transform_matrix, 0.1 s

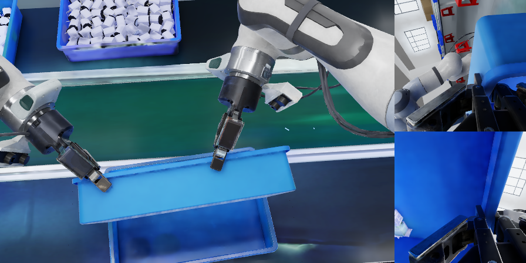R 313 -27 397, -85 40 -33, -37 -2 93, 12. L 292 184 392, -68 -67 -28, 35 3 -94, 12. Camera 51 31 1081, 44 -4 -90, -8 -100 0
right matrix: -0.363 -0.373 -0.854 0.313 -0.917 -0.022 0.399 -0.027 -0.168 0.927 -0.334 0.397; gripper: 0.012
left matrix: -0.640 0.352 -0.683 0.292 0.738 0.035 -0.674 0.184 -0.214 -0.935 -0.282 0.392; gripper: 0.012

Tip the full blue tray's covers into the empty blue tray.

right matrix: -0.395 -0.023 -0.918 0.341 -0.919 -0.002 0.395 -0.029 -0.011 1.000 -0.021 0.392; gripper: 0.000
left matrix: -0.682 0.018 -0.731 0.321 0.731 0.002 -0.682 0.183 -0.011 -1.000 -0.014 0.391; gripper: 0.000
